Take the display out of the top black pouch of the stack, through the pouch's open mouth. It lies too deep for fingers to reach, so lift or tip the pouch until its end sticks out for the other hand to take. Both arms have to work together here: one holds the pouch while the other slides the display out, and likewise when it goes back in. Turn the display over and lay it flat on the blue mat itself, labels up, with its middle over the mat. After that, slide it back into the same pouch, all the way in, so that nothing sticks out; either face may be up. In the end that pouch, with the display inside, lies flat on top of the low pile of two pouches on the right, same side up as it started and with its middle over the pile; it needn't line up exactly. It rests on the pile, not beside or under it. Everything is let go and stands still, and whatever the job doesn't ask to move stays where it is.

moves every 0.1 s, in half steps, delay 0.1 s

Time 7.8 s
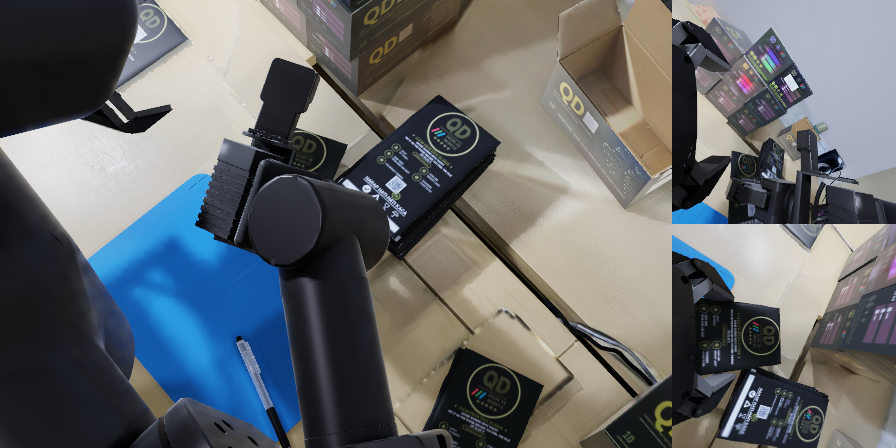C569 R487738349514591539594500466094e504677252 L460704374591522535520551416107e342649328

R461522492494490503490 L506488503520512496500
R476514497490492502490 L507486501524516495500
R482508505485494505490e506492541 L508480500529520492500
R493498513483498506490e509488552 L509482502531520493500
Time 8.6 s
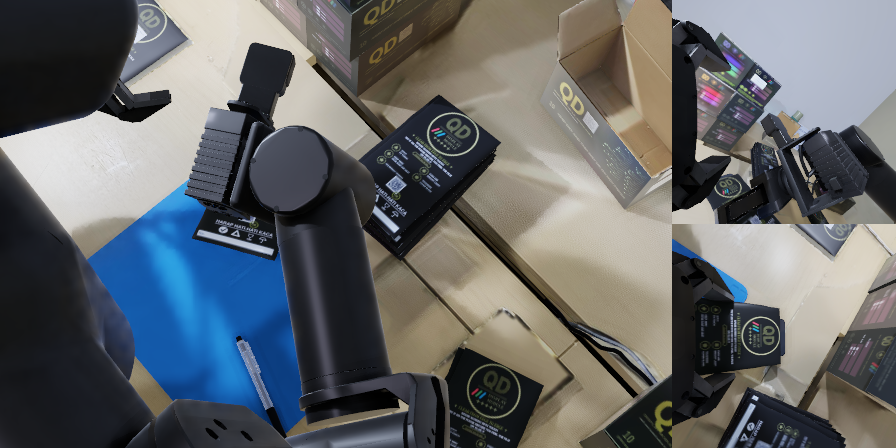C569 R480742349506597523596500473094e504675264 L463698373598505519508576436107e343650339

R506492514489502503490e520480540 L506488503520512496500
R505494513490502502490e524478536 L506490503515510498500
R509500508492498500490 L504490501511508497500
R502500504 L501494501507504498500
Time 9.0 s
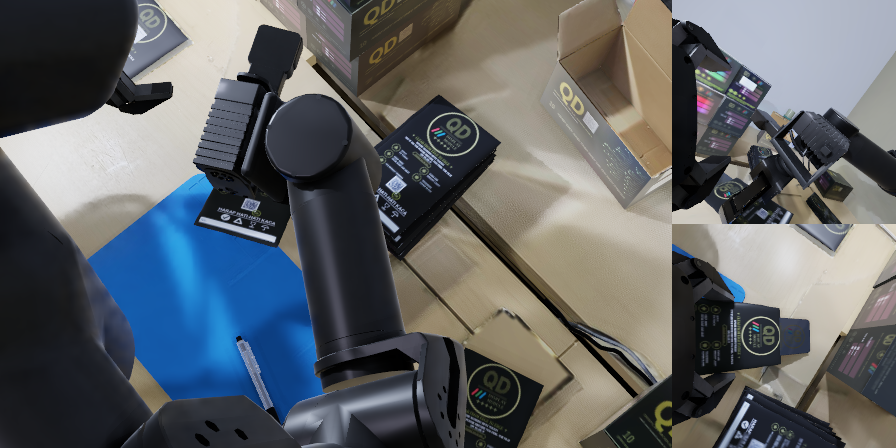C569 R481740351504599516596500473094e506672270 L464696372599501511505583444107e344651343

hold
hold
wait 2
R499506499501500499490 L501500501503502500500
R500512497504500498490 L500502500504502498500
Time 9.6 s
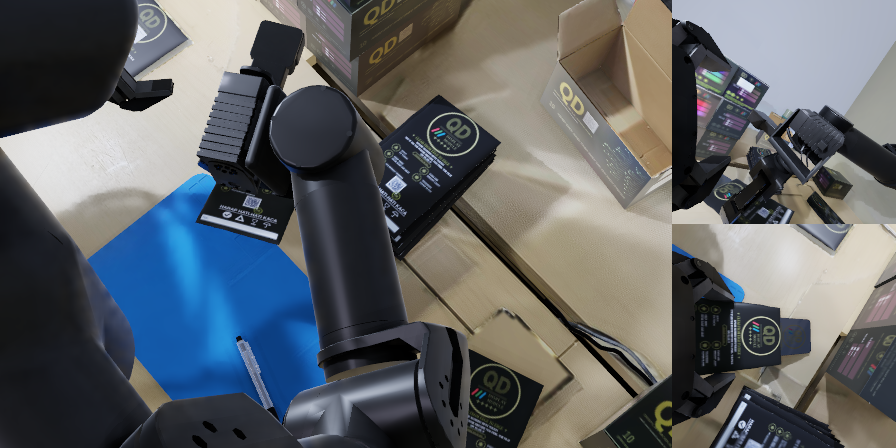C569 R481740352504599515596500473094e507672271 L464695373599501510505584446107e344651344

R498520493508500497490 L500504500507504498500
R498526490511500497490 L501506499510506498500
R497526489514500497490e520502467 L503504497511508497500
R497522489514500497490e520500467 L503506497511508497500
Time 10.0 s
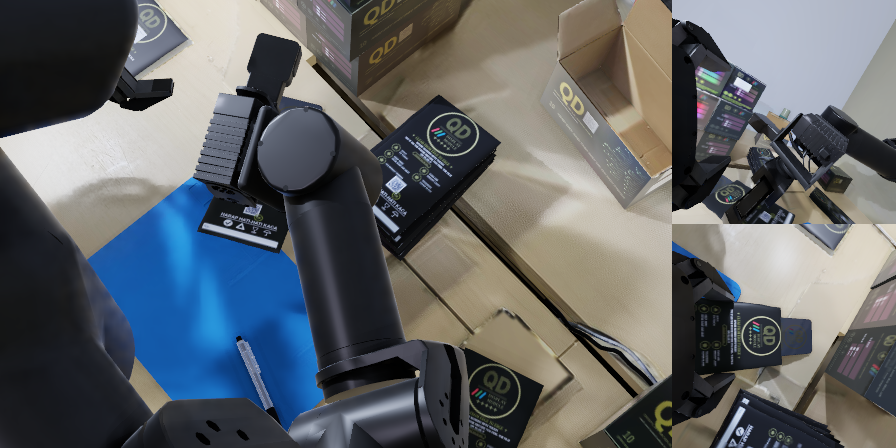C569 R481744351506597524596501472094e507673266 L464696372600498506504588452107e345651346

R501520490514498494490 L501506499511508497500
R498518493514500494490 L501506499511508497500
R495518490515500495490 L501506499513508498500
R495516493517500496490 L503506497513508498500
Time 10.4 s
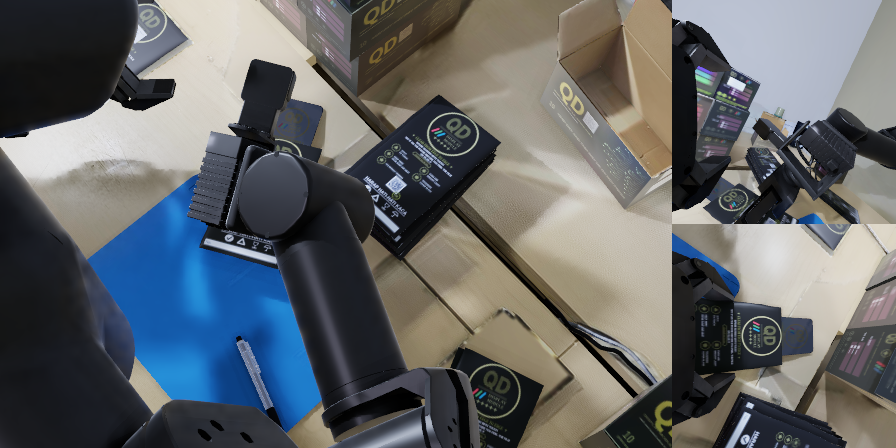C569 R481748351510594533596500473094e509674261 L464697372600496500503591459107e346652349

R497510492518500495490 L503506497511508497500
R494500495521500495490 L501506499511508497500
R494484495524498498490 L501506499511508497500
R495470493525498496490 L501506499511508497500
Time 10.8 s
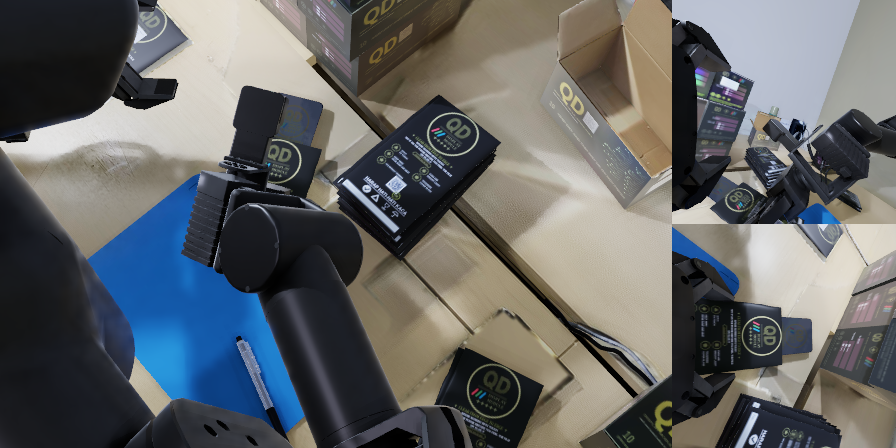C569 R481748350513586549596501473094e511674251 L464699371600494493503595468107e348653352

R500462492521496506490 L501506499513508498500
R497458489515492519490 L503506500513508498500
R509456490511490526490 L503504497511508497500
R514452494510488531490 L503506497511508497500
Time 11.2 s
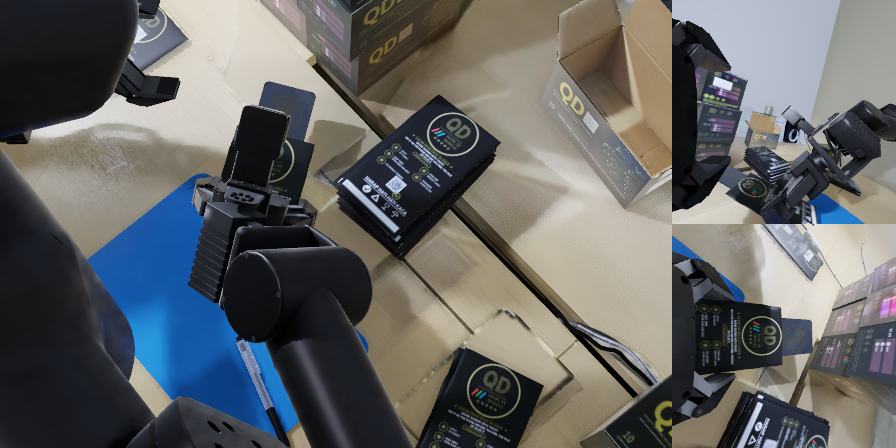C569 R479740348499581559597516480094e516672243 L464700370599493487503597477107e350654355

R518452492507488531490 L503506497511508497500
R517452491507488531490 L501506499511508497500
R518454492510488531490 L501506499511508497500
R517456491508488532490 L501506499513508498500
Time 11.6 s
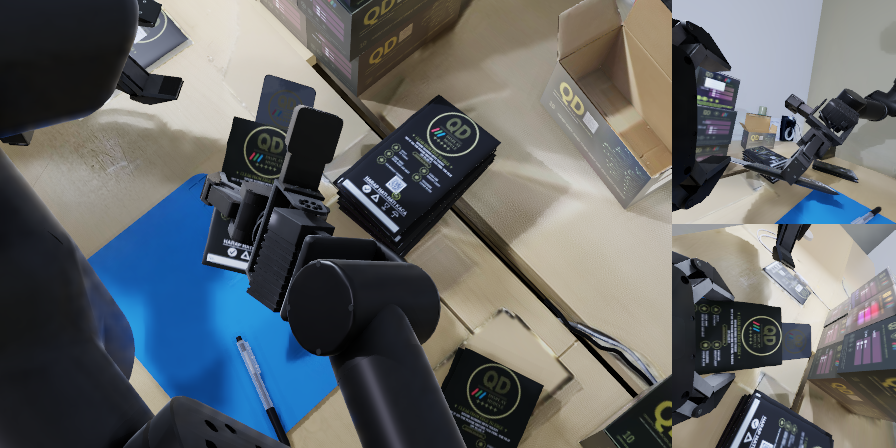C569 R480732346476575561592538489094e524666237 L464701370598493481504599484107e351655357

R517456491506488532490 L503504497513508498500
R518456492507488531490 L501504499511508497500
R520462494504490531490 L501506499511508497500
R518468492501490531490 L501508499513508498500
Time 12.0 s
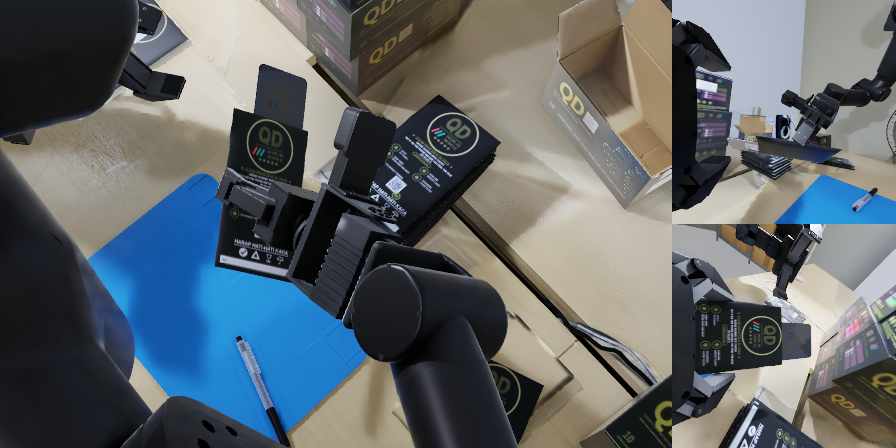C569 R481723343451563561579561500094e529661234 L464703369597493475506600493107e353655359

R517470494500490533490 L501506499511508497500
R515472492497490533490 L503506500511508497500
R517472494497490533490 L504506498513508498500
R514470497500490533490e505500521 L503504497513506498500
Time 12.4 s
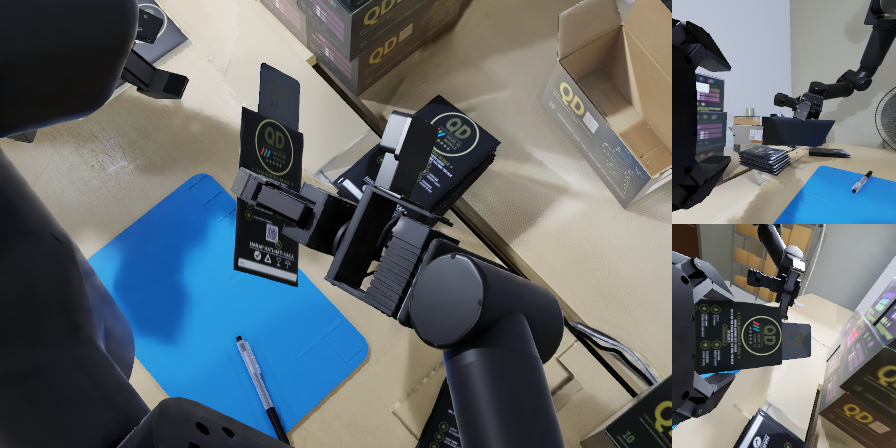C569 R482717340432548555560580505094e533658235 L464704368595494468507600501107e354656361

R513472495500490533490e502502524 L503504497510506498500
R510474495499490534490 L507504495508506497500
R511476494497490533490 L513502495506504497500
R507478495498490528490 L517500494
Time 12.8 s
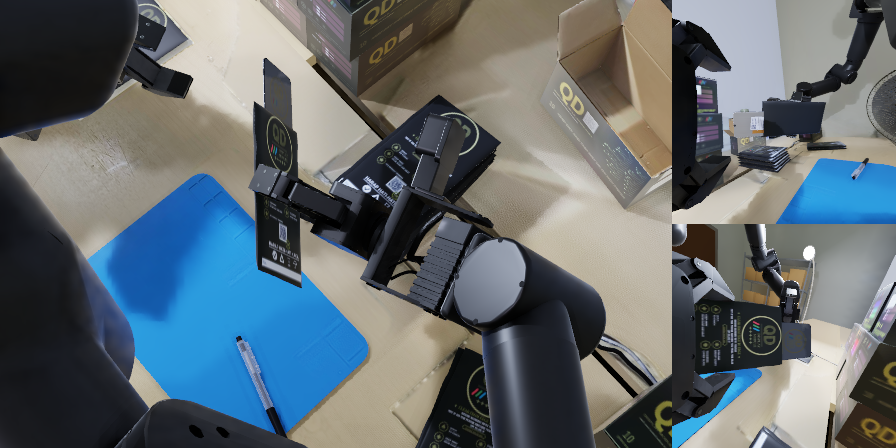C569 R484711338417529548537593508094e534658240 L465705367593495464509599508107e355656363

R506484497498492520490 L515500495
R504488498498494514490 L513498495
R504488498501494514490 L513498495
R504490496499494516490 L513498495
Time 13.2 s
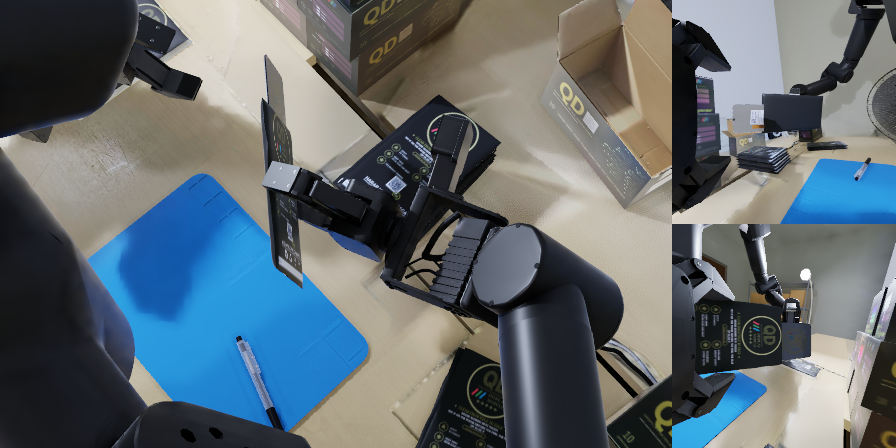C569 R485707337411516543521597509094e534657245 L468705367593495464509599509107e357657363

R503490497498496514490 L513498495
R503492497499496513490 L513498495
R501490496500494511490 L511498494
R501496499500496506490 L507498495
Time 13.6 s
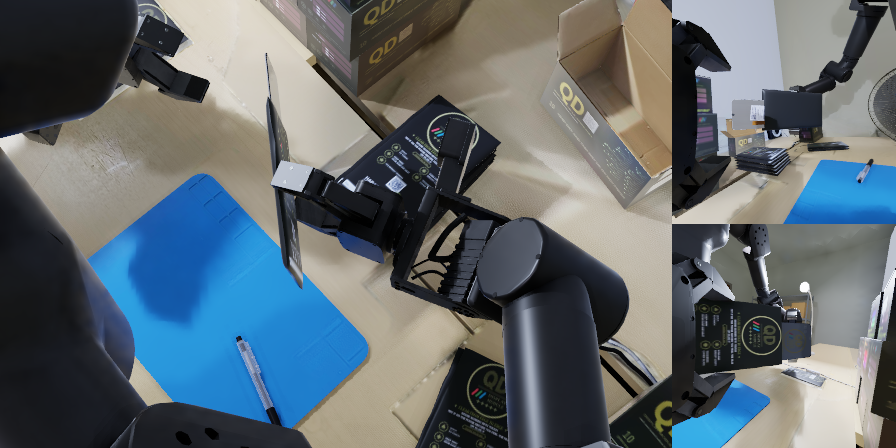C569 R485705336408506540510599508094e534657248 L470705366593495464509599509107e358658363

hold
hold
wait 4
L508500500501502501488
L517498499501502501488
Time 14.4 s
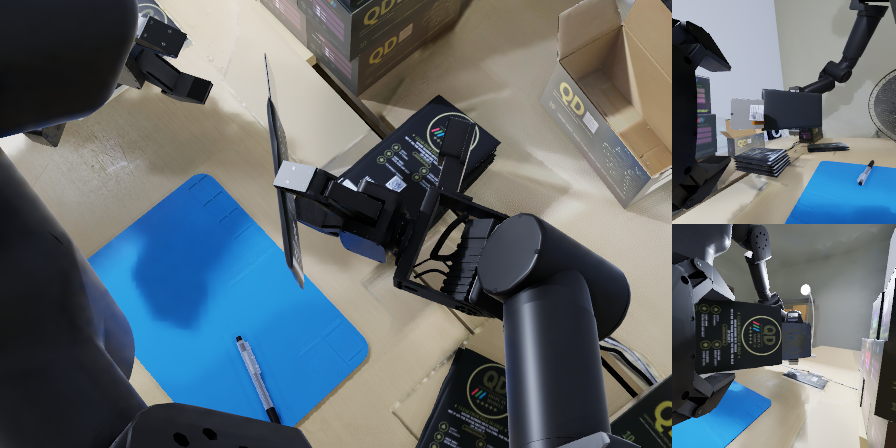C569 R485705336408505539509599509094e534657249 L471705365593495463509599509105e358659363

L534494499500504500480
L548494495499504501486
L555494496500504500492
L554492495
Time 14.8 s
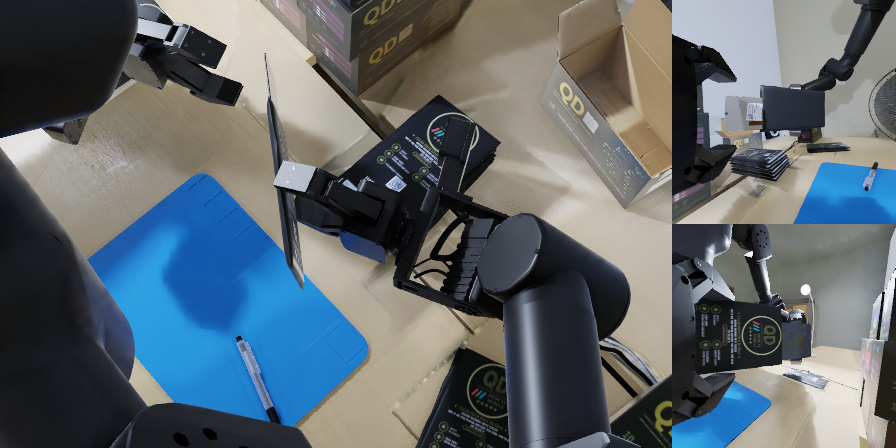C569 R485705336408505539509599509094e534657249 L478704364592496461508599508085e363662364

L542494495500502500500
L531496496
L518498498
L511498497
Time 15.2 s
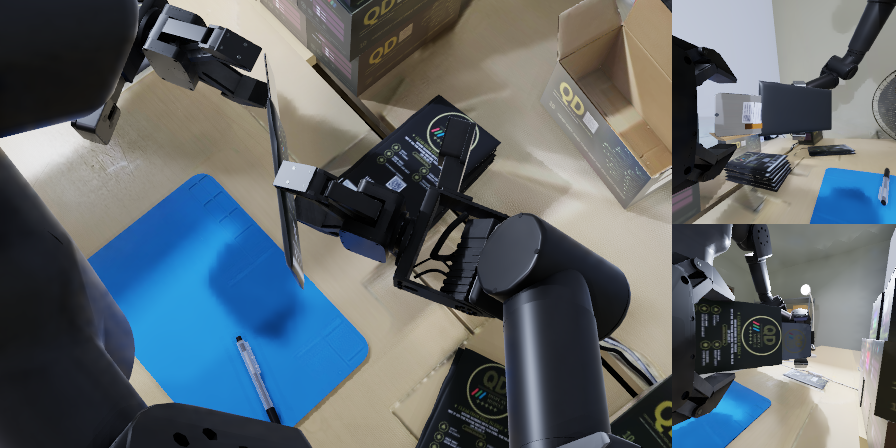C569 R485705336408505539509599509094e534657249 L486704363592496460508599508084e368665365

L504500498500500500464
L501502499500500500463
L500502500501500501474
L500500500500500500485
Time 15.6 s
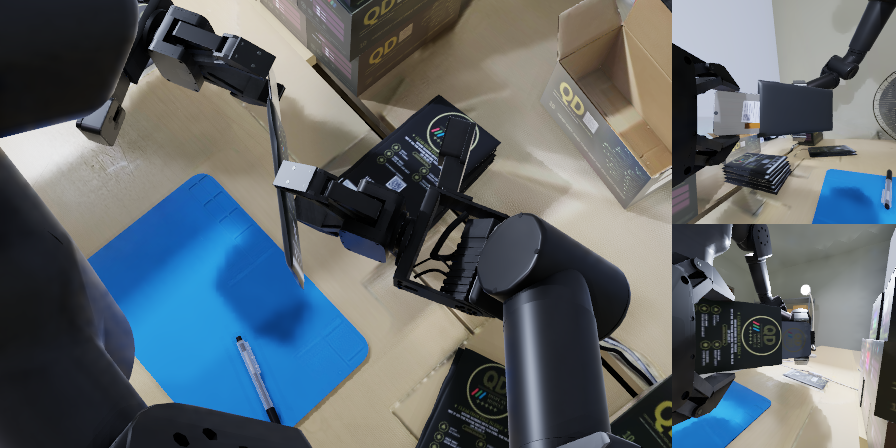C569 R485705336408505539509599509094e534657249 L487703363592496460508599508064e369666365

L499500501500500500485
L499500501500500500485
R500500494 L498500509
R502500489 L495500517
R505502474 L494498533
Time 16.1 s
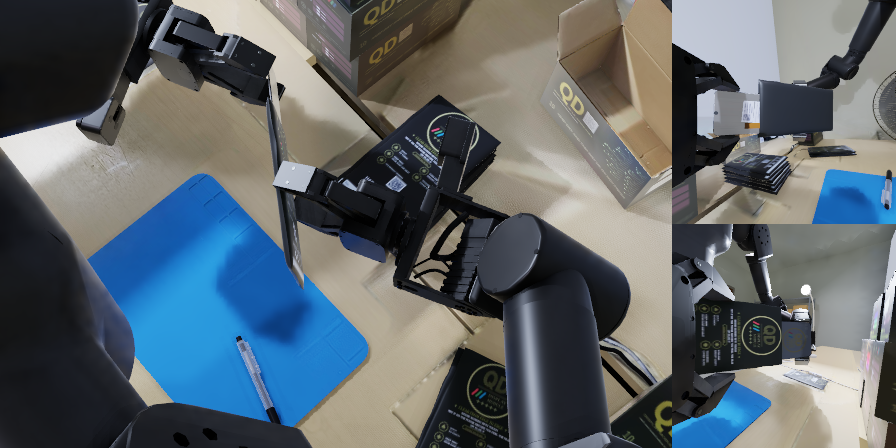C569 R485704335408505538509599509094e534657249 L487703363591496460508599508064e369665365

R504504469 L492496541
R505504474 L493496534
R503504479 L494498527
R503504481 L494498524
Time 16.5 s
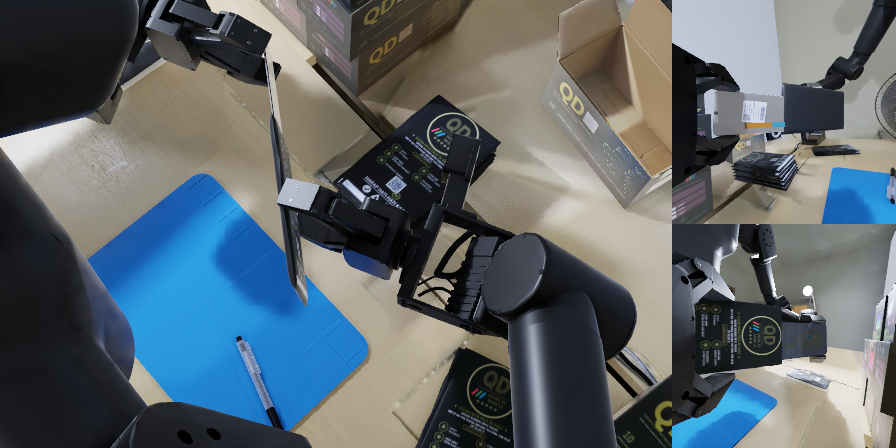C569 R486704331408504539509599509094e535656245 L485703369591496460508599508064e370664368

R503506481 L495498523
R504504484 L495498520
R502504486 L497498519
R501504490 L498498514
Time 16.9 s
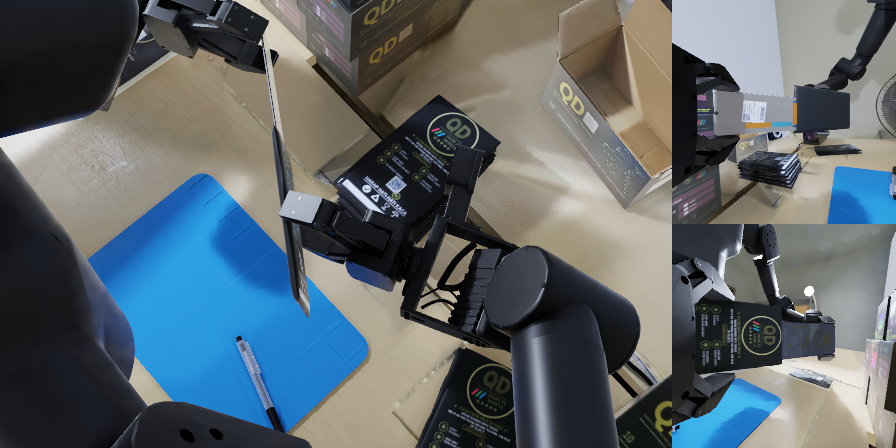C569 R487705328408504539508599509094e535656243 L485702373591496460508599508064e370663370

R501504490 L498496511
R501502487 L496496513
R501504487 L496498516
R500504492 L498498511
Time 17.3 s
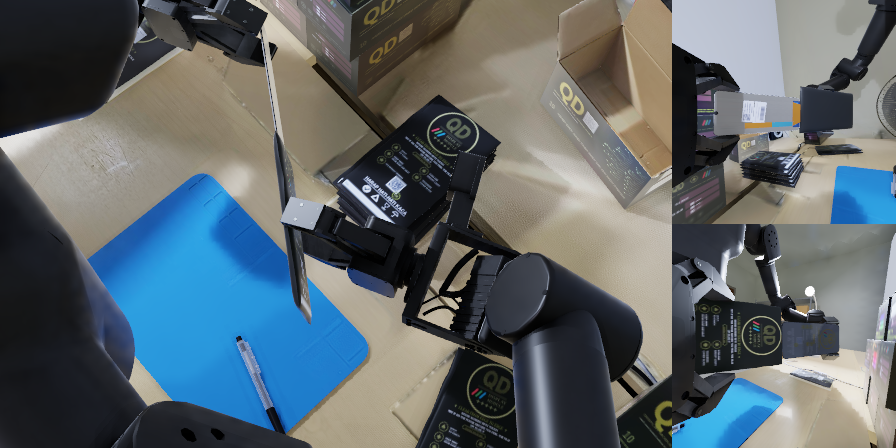C569 R487705327408504539509599509094e536656241 L484702375591496460508599508064e371663371

R500502494 L499498507
R498502496 L499500504
R498502496
R498502496
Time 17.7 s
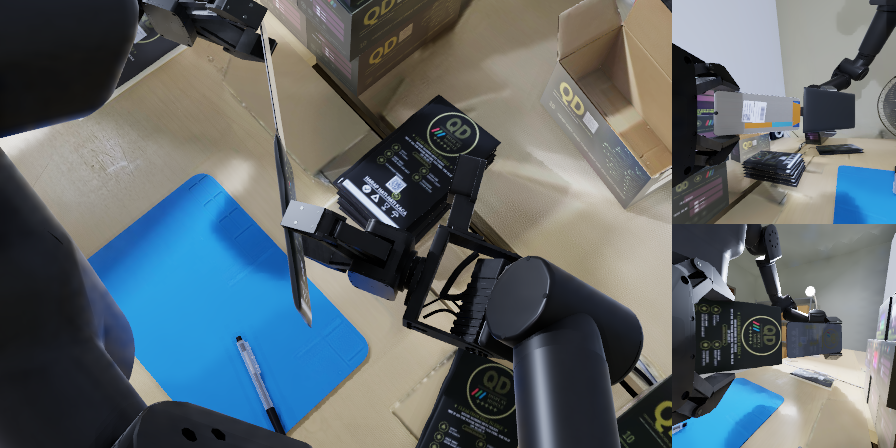C569 R487705326408504539509599509094e536656241 L484702376591496460508599508064e371663371

R500502497
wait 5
R503502497501500496490 L496502496499500504490
R506504497504498493490 L493506490496498507490
R514508497508496488490 L484516479489494517490
R518510498511492483490 L476524473487492526490
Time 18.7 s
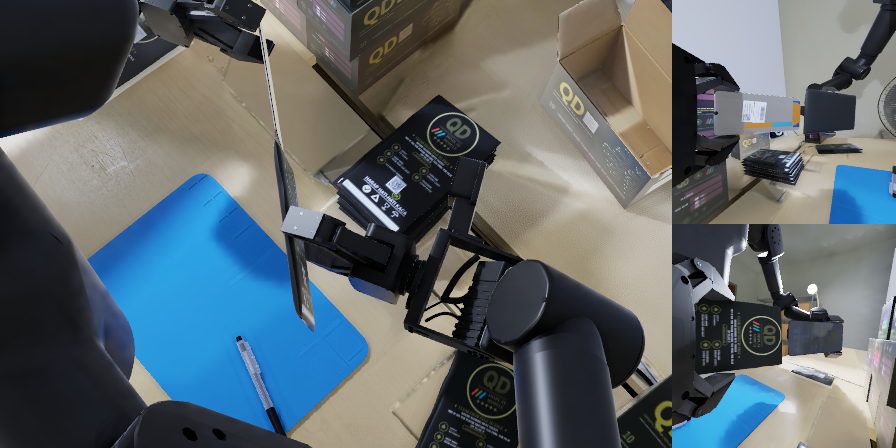C569 R488706325408507538512599511094e536655240 L483703375592499461503600506064e369662371

R521512495512492478490 L469528466484492529490
R524510495515492478490 L467528465483490530490
R524512492515492478490 L467530462483490530490
R522512493512490478490 L467530462483490530490
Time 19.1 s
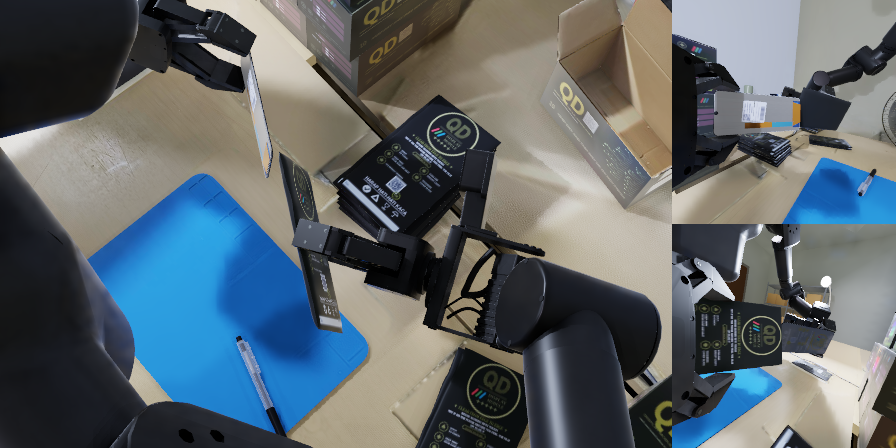C569 R492709324408518534526594521094e538653239 L479708370593515467482598495064e362659367

R522510493512490478490 L467530462483490533490
R522510496515492478490 L467528462482490532490
R522512493515492478490 L467528462483492530490
R522512493515490478490 L467530462483492530490
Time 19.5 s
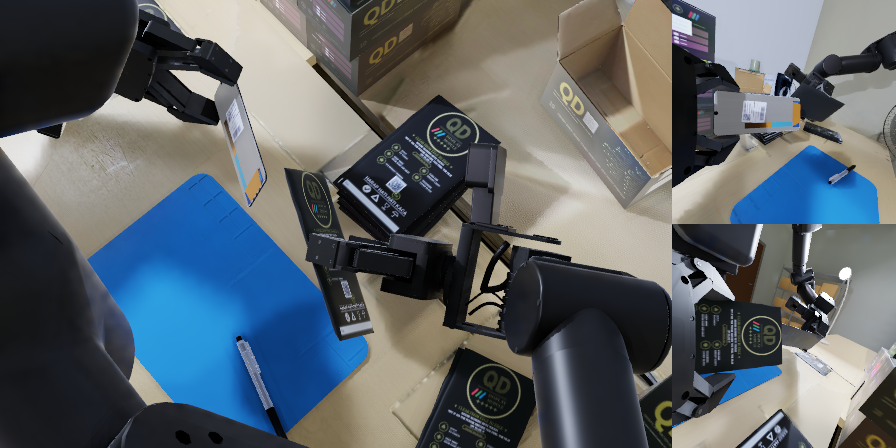C569 R497712322410530530539586532094e540650237 L473714363590533471461590481063e355656362

R522510493513490480490 L469526463483490530490
R522512493512492478490 L467526462482490532490
R522512493513492477490 L469526460482490532490
R522512493515490478490 L470526462483490530490
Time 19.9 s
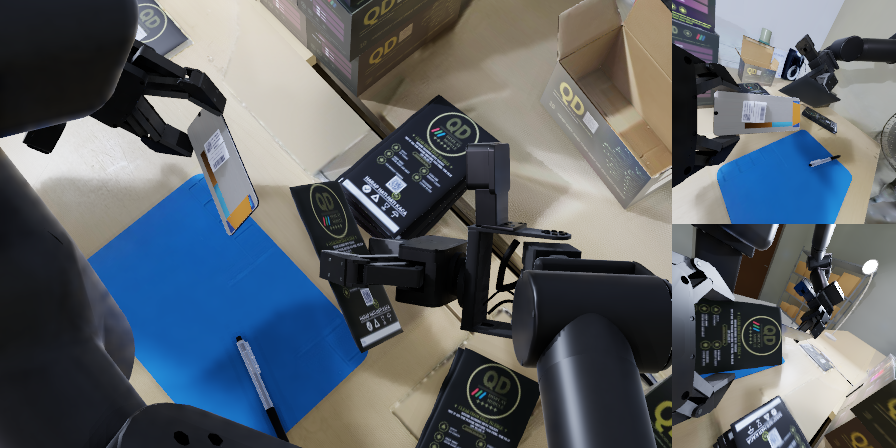C569 R501715321413542528550576542094e541648235 L467719357582550472443576467063e350653358

R522512493515490478490 L473524464481490529490
R522514493512492478490 L473524464483490530490
R525516493512492478490e496500483 L476524464483490530490
R525518493515492478490e495502482 L477522463481490529490
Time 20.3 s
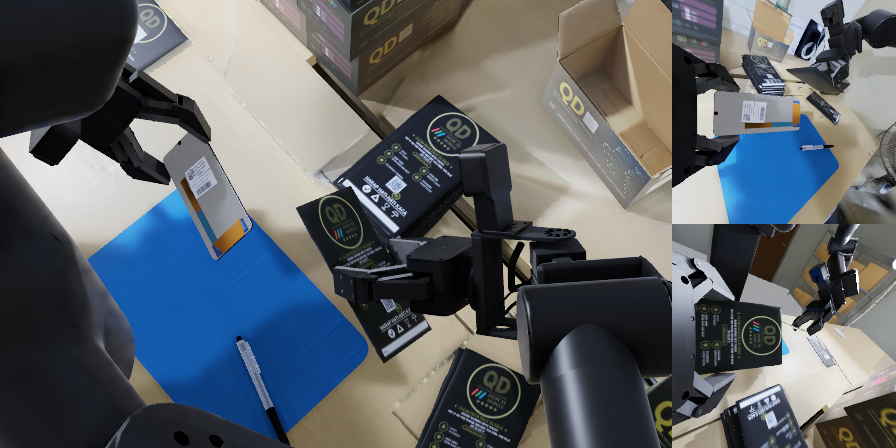C569 R506719319420553527558562553094e541646232 L461725351571564471431556455063e347652353

R521518495516494479490 L477524466481490529490
R521520492513494480490 L477524466481490529490
R519522491513492480490 L480522465483490530490
R519522491513492480490 L482520467483488530490
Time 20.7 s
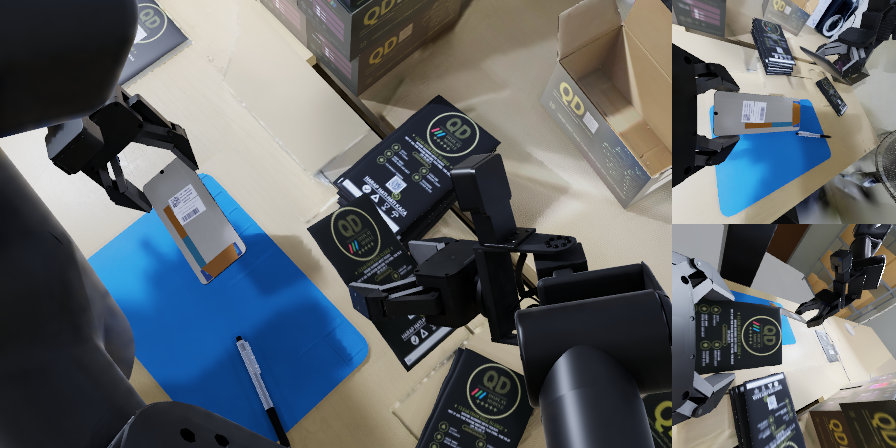C569 R511722318428562529564545562094e541646229 L456731344557575467424533444063e347653349

R521522489513492480490 L484518467483488528490
R522522491513492480490 L483520465483490528490
R521522492512492478490 L487528472484492523490
R521520492512492478490 L492532479488494519490
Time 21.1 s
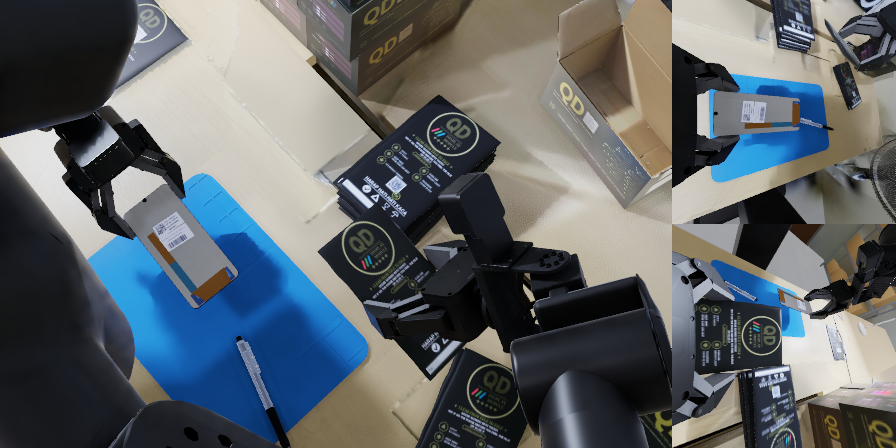C569 R516727317437570532566528570094e541645226 L451736338542582462424509435063e349657345

R519520491513492480490 L495542487492496512490
R521522489513492480490 L500546492496498504490
R521522489513492480490 L500542497
R519520491512494481490 L503532497
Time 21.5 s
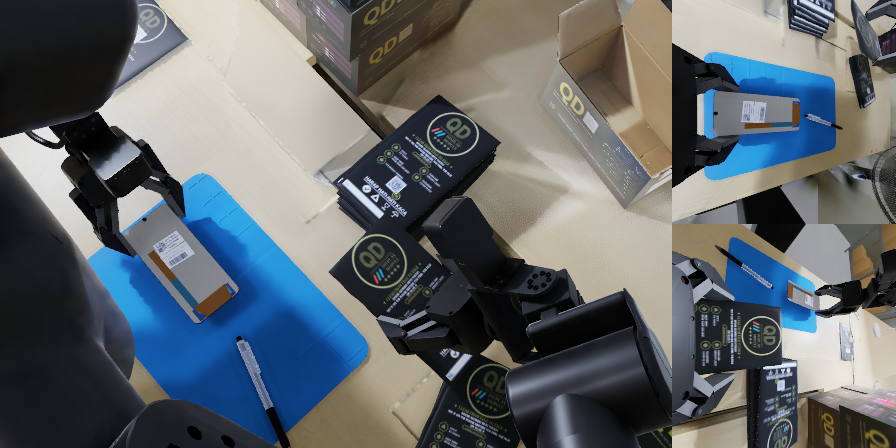C569 R521731316446576536565509576094e540644223 L450745336537583459426500433063e353661344

R514516491507496487490 L503518497
R510512493505498491490 L501510496
R506506497 L501504499500500500514
R501504496 L501500499500500500514
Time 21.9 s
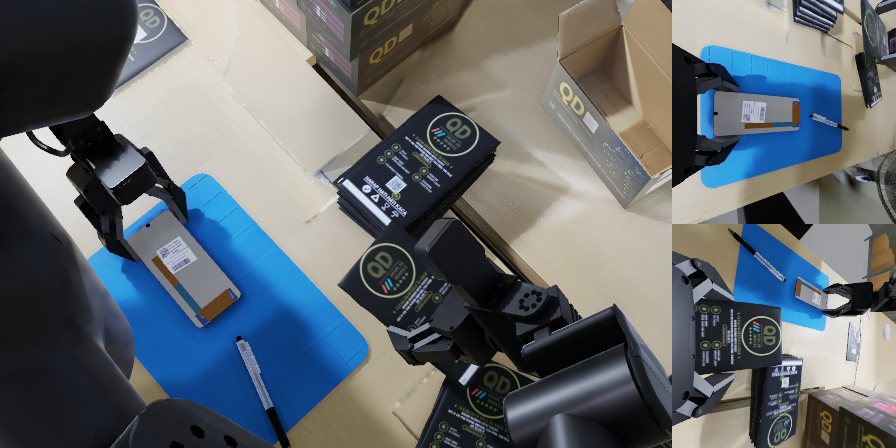C569 R523733315452578540563499578094e540643221 L450749336537583459426500433064e354662344

L500500497500500500511
hold
hold
hold
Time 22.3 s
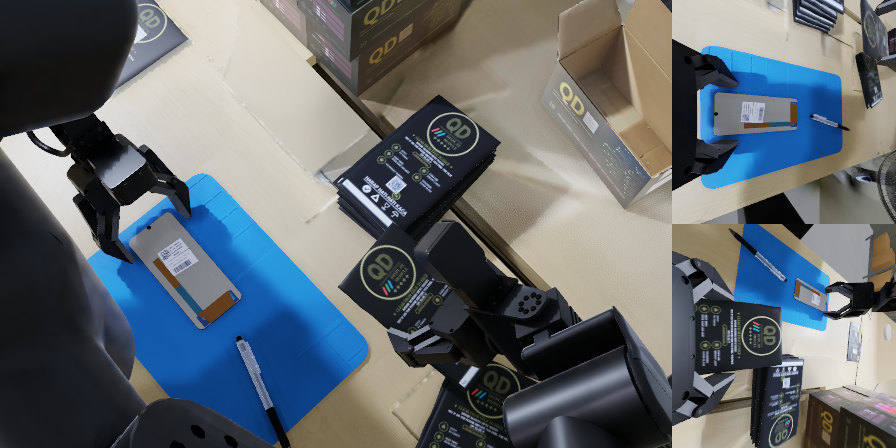C569 R523734314452579540563499578094e540643221 L450749336537583459426501433076e354662344

hold
L500494497497500500500
L500486497496500499500
L500482500496500496500
L499482499496502496500
L497486500496502496500
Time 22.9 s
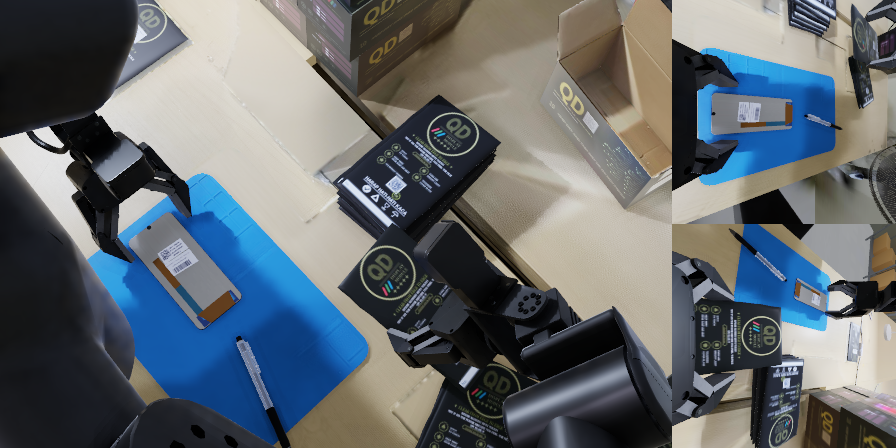C569 R523734314452579540563499578094e540643221 L450746335539581457426500433076e354662344

L497488500
L496492502499500499500
L499490499496500496500
L500490500496502496500
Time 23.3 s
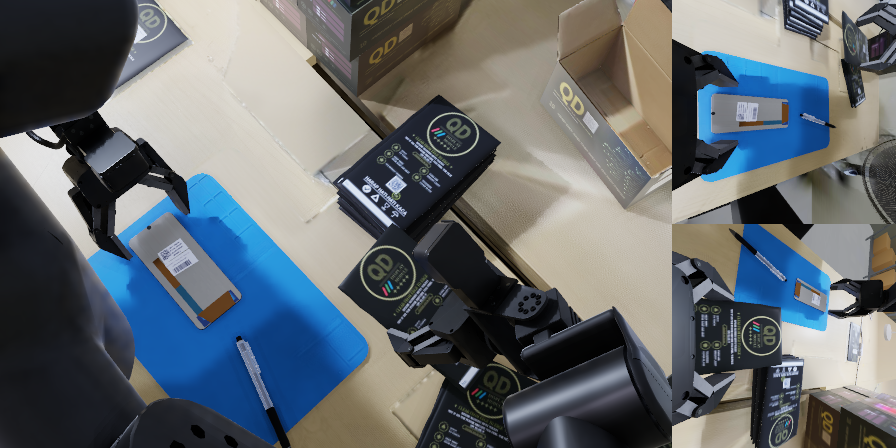C569 R523734314453579540563499578094e540643221 L451743335541579455425500434076e353661345

L497492503497502497500
L496496502
L496500502
hold
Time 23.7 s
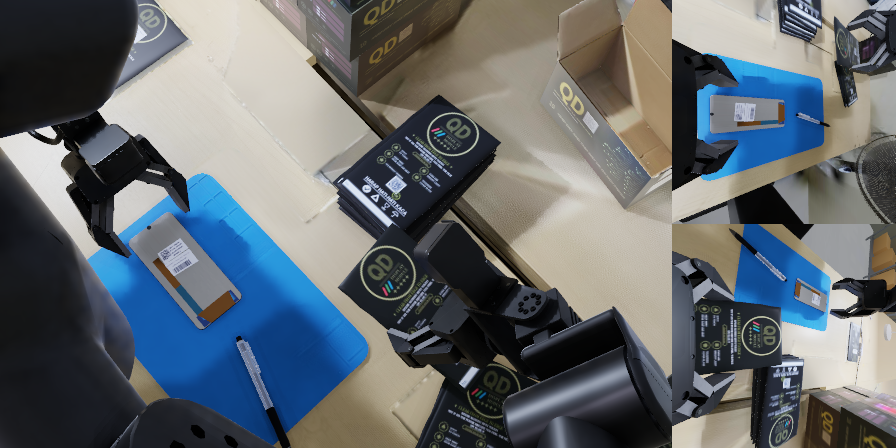C569 R523734314453579540563499578094e540643221 L451742335542577453425501434076e352660345

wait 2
L496508502
L496514502
L497522503
L500528503
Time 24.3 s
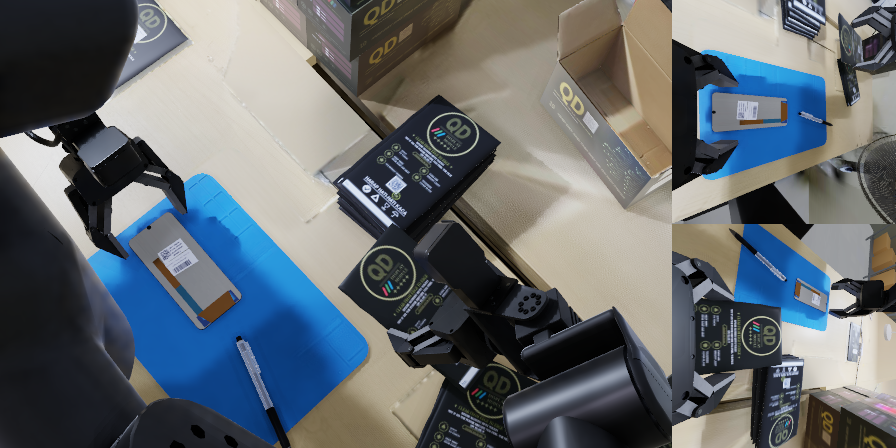C569 R523734314453579540563499578094e540643221 L450744335542578453425500434076e352660345

L503526503
L503522503
L504514501
L503508500
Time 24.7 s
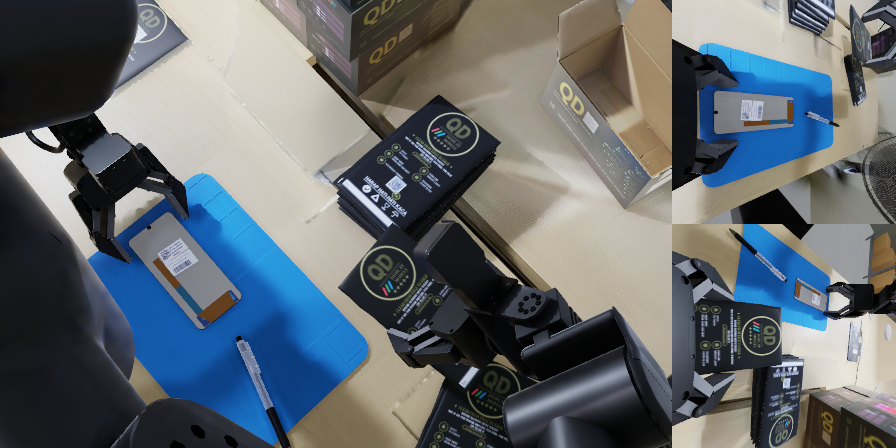C569 R523734314453579540563499578094e540643221 L449749336541578453425500434076e354662346

L503502500499498499472
L503502500500498500471
L500500503500498500478
L499502501500498500486
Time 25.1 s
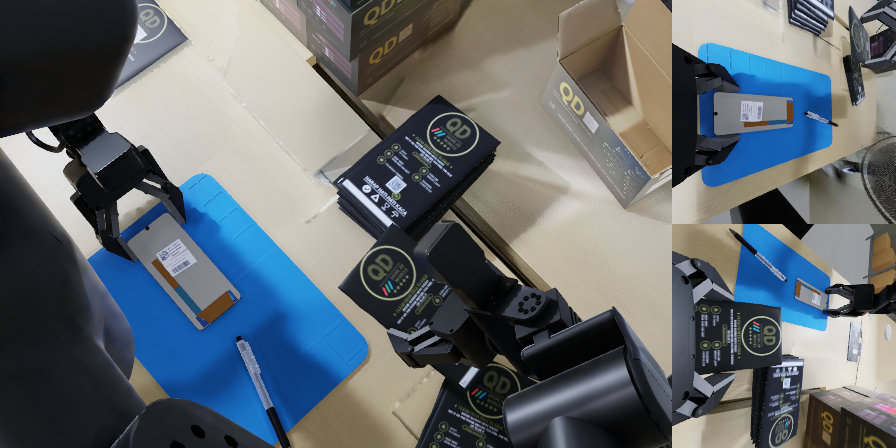C569 R523734314453579540563499578094e540643221 L449748336542577452425500434063e354662346

L500500503500500500486
L500500503501500501486
R487502502 L500492503
R473504503 L500484500
R458504505 L509464505500498500490
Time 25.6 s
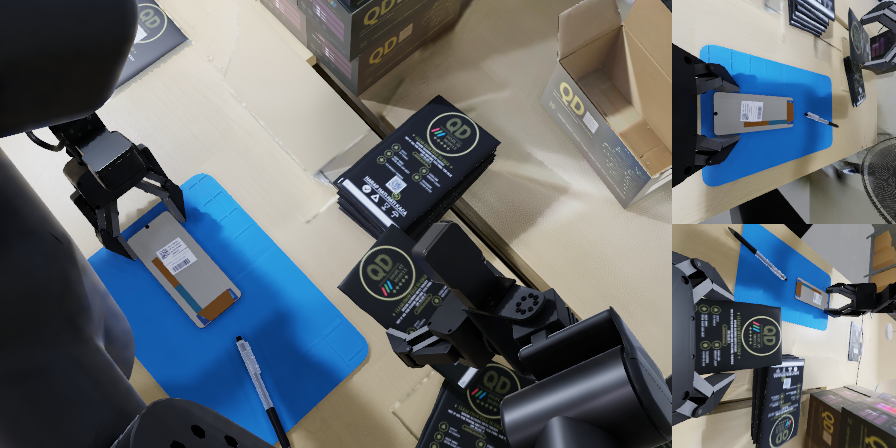C569 R522734314453579540563499577094e539644221 L449747336542578453425500434063e354661346

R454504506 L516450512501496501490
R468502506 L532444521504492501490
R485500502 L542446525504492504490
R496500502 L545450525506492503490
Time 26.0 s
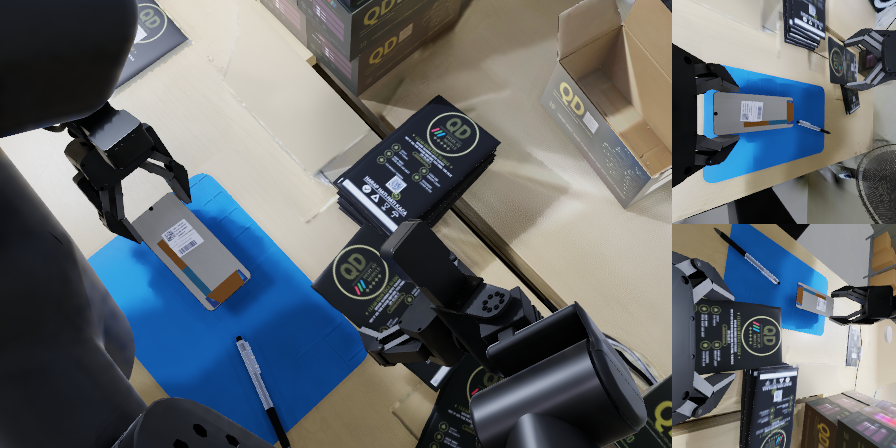C569 R516735315453579540563499577094e539645221 L453738339541580456428499431063e353661346

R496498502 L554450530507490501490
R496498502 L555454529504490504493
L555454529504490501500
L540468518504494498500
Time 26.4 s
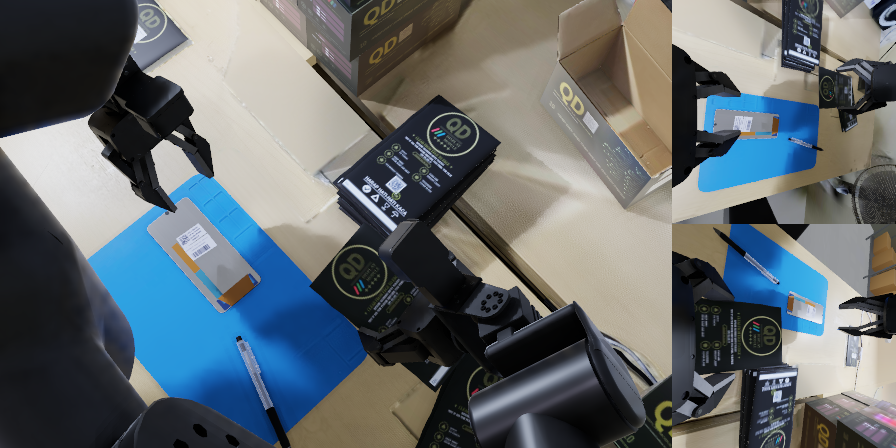C569 R516735315453579540563499577094e539645221 L462730345541583462433498426049e359665346

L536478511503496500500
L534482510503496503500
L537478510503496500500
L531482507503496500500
